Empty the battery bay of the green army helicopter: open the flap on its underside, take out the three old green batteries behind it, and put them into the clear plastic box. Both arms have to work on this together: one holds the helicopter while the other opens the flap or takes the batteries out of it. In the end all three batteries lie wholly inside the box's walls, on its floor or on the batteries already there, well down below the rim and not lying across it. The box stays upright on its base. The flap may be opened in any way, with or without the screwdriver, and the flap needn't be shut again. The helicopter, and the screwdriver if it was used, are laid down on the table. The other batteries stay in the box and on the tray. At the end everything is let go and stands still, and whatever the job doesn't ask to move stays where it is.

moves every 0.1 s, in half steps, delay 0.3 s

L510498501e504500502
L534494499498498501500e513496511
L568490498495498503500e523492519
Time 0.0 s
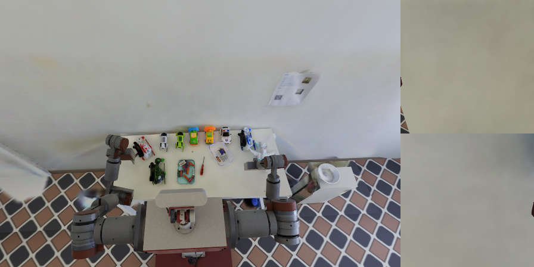C559 R590833385499596528600500502084e609819313 L379831395501600500600499503085e374807334

L596484495494498506500e534486527
L613478488496498509500e541484532
L621476481497498511500e549482532
L618474476498498513500e551478533
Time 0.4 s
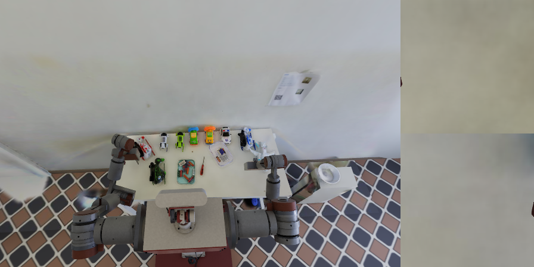C559 R590833385499596528600500502084e609819313 L392830394498600497600502504085e378806337

L609472469502498515500e553476532
L595472468502500515500e548478528
L575476470504500514500e544480523
L554482478504498511500e532484516
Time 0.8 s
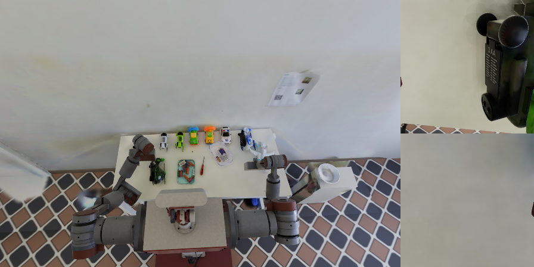C559 R590833385499596528600500502084e609819313 L417825388489599496599511507085e388802343

L530488487504498507500e519490510
L509492495e507496505
L497496499
L497498502
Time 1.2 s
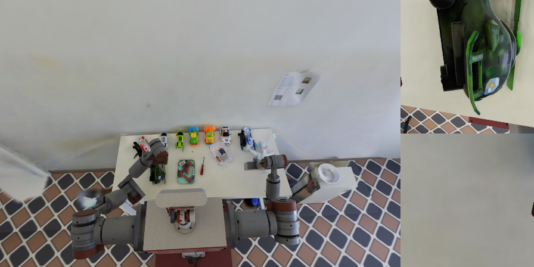C559 R590833385499596528600500502084e609819313 L430822383482598498598518507085e394799346

L497498502
L497496502
L498496501
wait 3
L499508494500498507486
L499518487497496515486
L500522484498496517479
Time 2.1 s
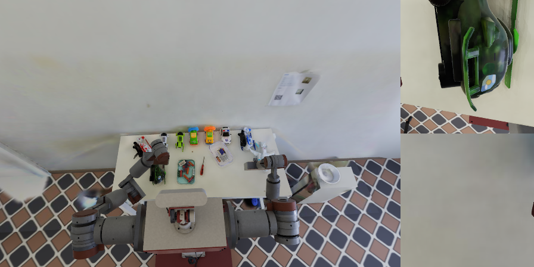C559 R590833385499596528600500502084e609819313 L430821383481598499598519507085e396799347

L500522484498496517483e493492508
L499522482498496517479e491490512
L496520486498496517483
L497522488499498514484
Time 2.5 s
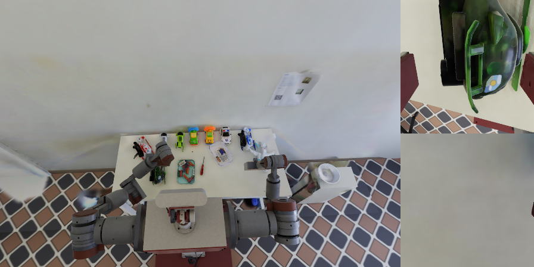C559 R590833385499596528600500502084e609819313 L430825380470595496595530510059e397799347

L496522489497498511488
L492524493499498505492
L489526497501500502495
L490522499500500500495e479502500
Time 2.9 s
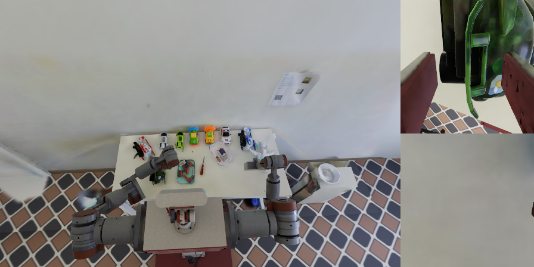C559 R590833385499596528600500502084e609819313 L429830378460591494591540512035e396799347

L492516498e482500501
L495512499500500500493
L496510500500500500494
L497504499500500500473
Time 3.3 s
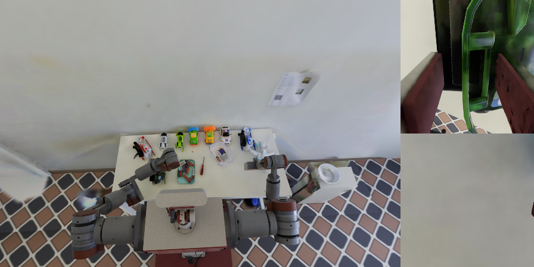C559 R590833385499596528600500502084e609819313 L427834377460591494590541512031e394800346

L499502498500500500474
L500500500500500500492
L500500500500500500492
L500500500500500500492
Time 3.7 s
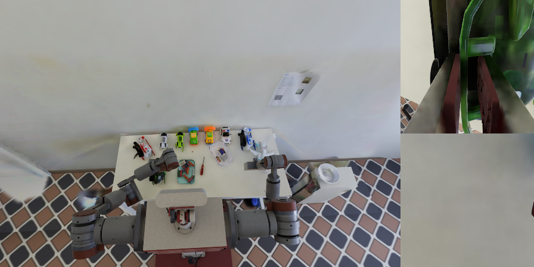C559 R590833385499596528600500502084e609819313 L427835377460592495591540512009e393800346

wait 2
L500486500
L500470500
L502444499503500485492
L503424501504500467492
L501454502503500477492
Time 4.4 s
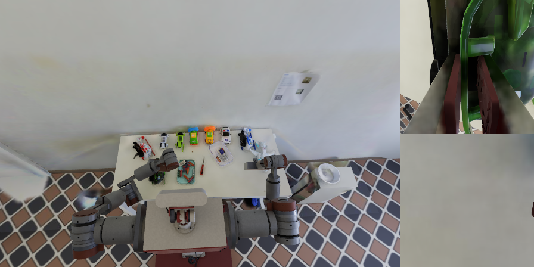C559 R590833385499596528600500502084e609819313 L426833376459591494590541512009e393800346

L499488503e488492507
L500500500e491492508
hold
hold
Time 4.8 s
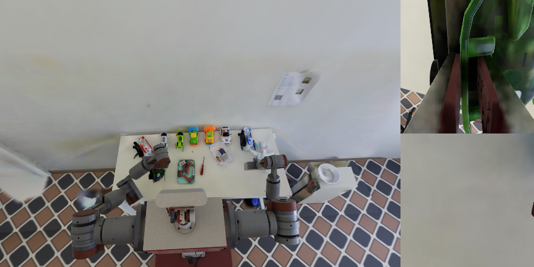C559 R590833385499596528600500502084e609819313 L427823377473596496595527513009e392799347

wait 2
R497492499500500504500 L504500507499516498492
R492482498502500508500 L508498514500532496492
R490480499503500510500 L509496516500536496492
R490480499503502510500 L509498516500536496492
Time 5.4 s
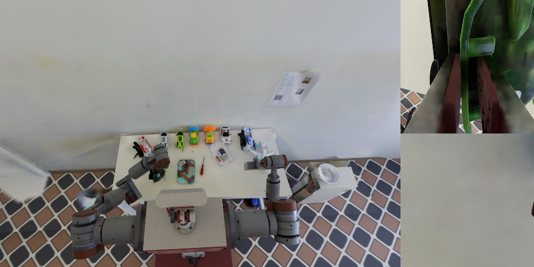C559 R590833385498596528600501502084e609819313 L427823377474596497596526508009e390798348

R492480498501502509500 L509498516499536494492e467478519
R492480498501500509500 L508498514499536494492e470480515
R490480499503500510500e510496506 L505496513500536496492
R490480499503500510500e512496505 L506498510500536496492
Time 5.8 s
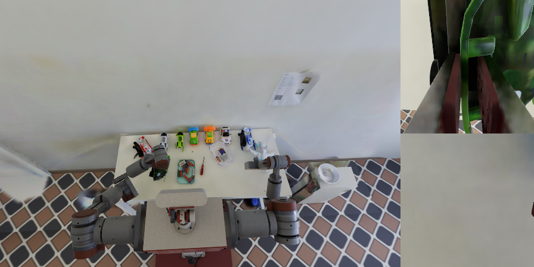C559 R588828385492595530600508502084e608819314 L430823381478598503596522481009e385794351

R494480497502500508500 L505498509499536494492
R492478498502502511500 L505498509497536495492e489502497
R492480498502502511500 L503498510498536497492e496506493
R493482500502500508500 L506500506498536497492
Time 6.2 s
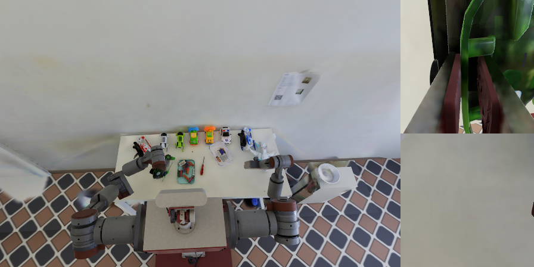C559 R586824384485594531599515502084e608819315 L431823383484598508587518455009e380791354

R493486500502500508500e515496498 L506500506498536497492
R495488499503500510500e519496493 L505500509499536498492
R497490499503500510500 L505498509499536498492e502510492
R496490500502502511500 L504498507497536499492e509516488
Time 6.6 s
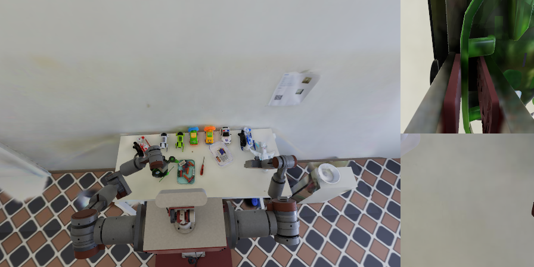C559 R584820384478592533597523502084e608818316 L432822385490599510569515429009e377791353

R496490500501502509500 L505500504497534499492
R495490499502500508500e511498496 L503500505499536498492
R495490499503500510500e516498491 L500500504500536500492e496508493
R499490498502500511500 L502500503500536500492e505514488
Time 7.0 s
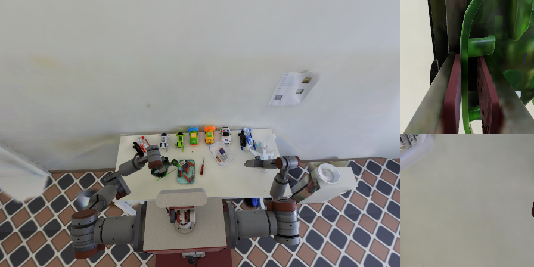C559 R583818384473590535596528501084e610818315 L433822386493599511550513414009e376791353

R499494498 L505500501500520500492
R497496499500502504500 L502498503502520499492
R497496499502502508500 L502500503502532499492e496508493
R497494499503500510500e510502485 L502500503502536499492e498512489
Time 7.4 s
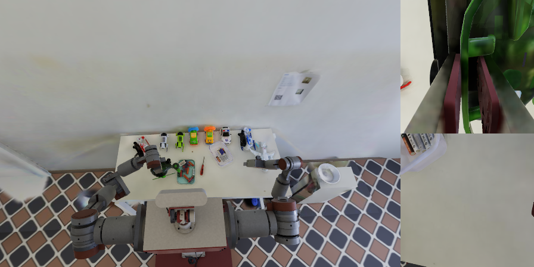C559 R582816384467587536594534502084e610818314 L434823386495599512528513405009e375792352

R497494499502500508500e513500486 L504500502502534499492
R500496500502500508500 L502500503503534501492
R498496501502502511500 L502500503503536501492e492506493
R497494499502502511500 L503498505504536500492e496512489
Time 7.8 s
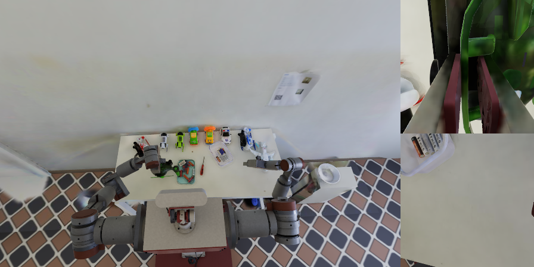C559 R581814384462585538592540502084e610819312 L434822387500599514503514401009e373793351

R497494499502500508500 L505498504505534497492
L501500502502520499492
R499498498501500506500 L500500500502520499492e498512489
R497496499501500509500 L503500501505532497492e495516484
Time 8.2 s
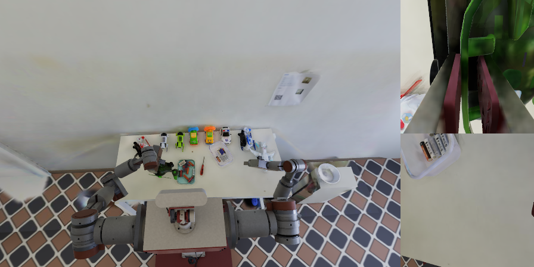C559 R581813384457581539589546502084e610819310 L435822389504598517475518405009e371793350

R497496499502500511500e507502484 L504500502505536497492
R498496501503502510500e510502481 L502500503505536497492
R499498498502502508500 L502500503505536497492
R497496499501500509500 L501500502507536496492e482510485
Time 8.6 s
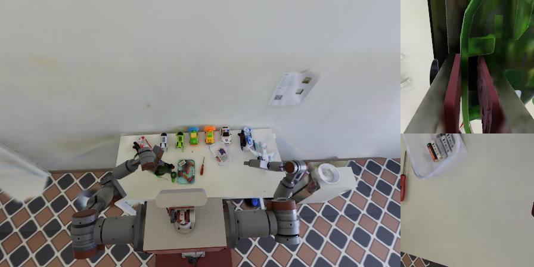C559 R580812384452578540586552503084e610820308 L435822389510598519453521414009e367794348

R498496501502500511500 L502500503506536494492e486514480
R498496501503500510500 L503502501503534494492
R499498498503500510500 L503500501503536494492
R499496498501502509500 L502498503506536494492
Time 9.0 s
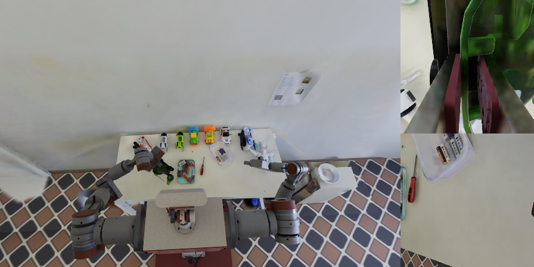C559 R581812384448574542582557502084e610820306 L436822389518597519434526429009e362794347

R497496499501502509500 L502498503505534493492
R497496499502500511500e503502485 L501500502503536494492e476498491
R499498498501500506500e506500487 L500500500502520496492e492502493
hold
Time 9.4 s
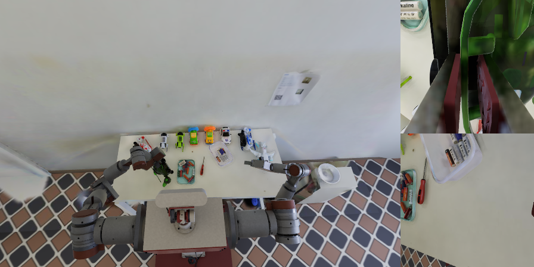C559 R580811384443570543579562503084e609821303 L437822390527595516419532451009e357793345

hold
hold
hold
R490502506499498503500e494502501
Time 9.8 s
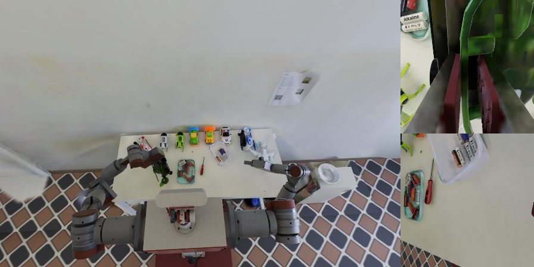C559 R579811384441568543576564503084e607822302 L436821390530594515415534459009e354793344

R457510518501496509500e479506500
R413518534501492518500e458510499
R370524543501486525500e438512501
R333526546500484532500e425512502
R301528543499484535500e414510499
R274530533498484533500e407506498
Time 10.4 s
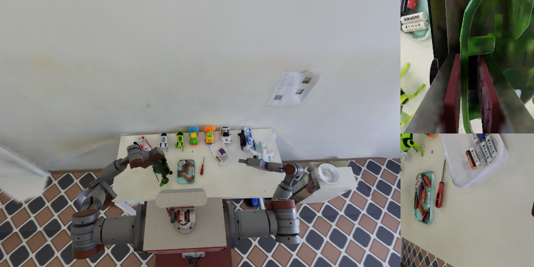C559 R559815391429558539566575508084e598823301 L437821390530594515415534459009e354793344

R258530517497484532500e402502499
R252528498495484528500e403498496
R255524480495486524500e406494497
R272518465495488519500e414490494
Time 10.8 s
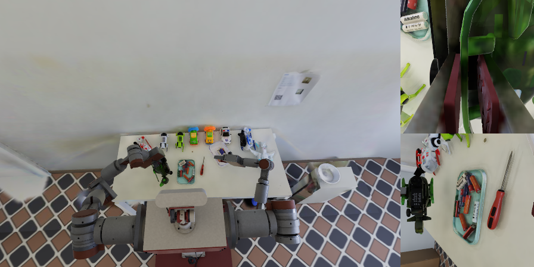C559 R518821397414542531547587514084e583824301 L437821390530594515415534459009e354793344

R298514455496488514500e425488495
R334510453498490508500e440488496
R378508460499494505500e456490495
R429504474e475494496
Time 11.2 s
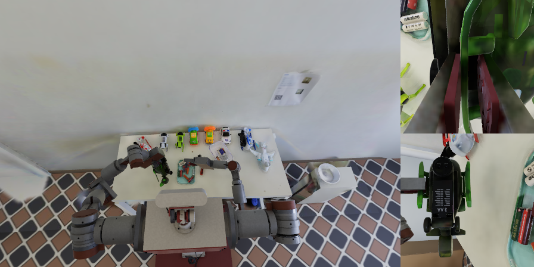C559 R470826392407530521533593514084e566823300 L437821390530594515415534459009e354793344

R473500490e490498499
R495500499
hold
hold
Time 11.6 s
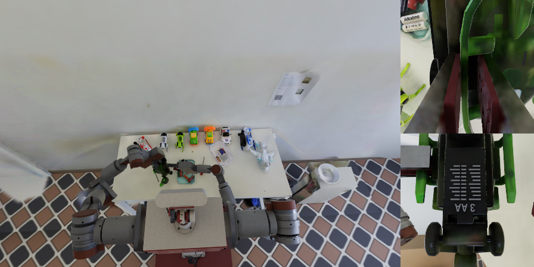C559 R453826386405527518530594515084e558822299 L437821390530594515415534459009e354793344

hold
R497502499500498500480
R496502500500498500480
R496502500500500500491
R496502500e522506510
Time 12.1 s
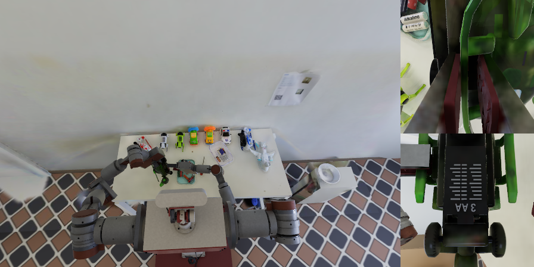C559 R453827386405527518530594515073e558822299 L437821390530594515415534459009e354793344

R496502500e527506515
R498504501
R496502500502500499479
R496502500500500500479
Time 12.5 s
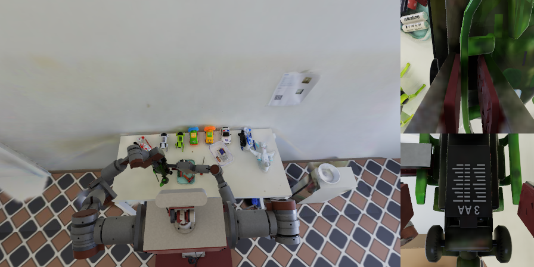C559 R452827386405527518530594515066e560822301 L437821390530594515415534459009e354793344

R496504500500500500491e518504511
R496504500e521504513
R497504502
R496502500
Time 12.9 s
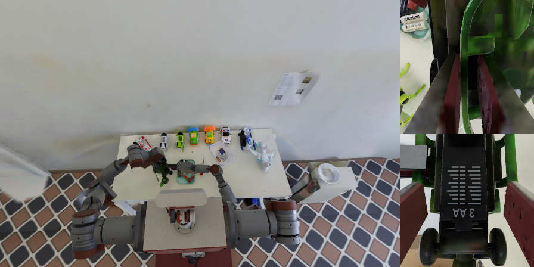C559 R450827386405527518530594515047e562822302 L437821390530594515415534459009e354793344

hold
hold
Re511502507
Re511502507
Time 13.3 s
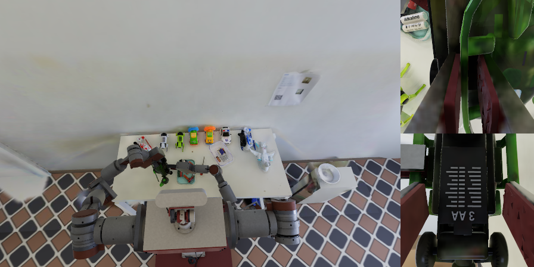C559 R450828386406527518530594515046e563822303 L437821390530594515415534459009e354793344

hold
hold
hold
R500500500500500500473
R500500500500500500473
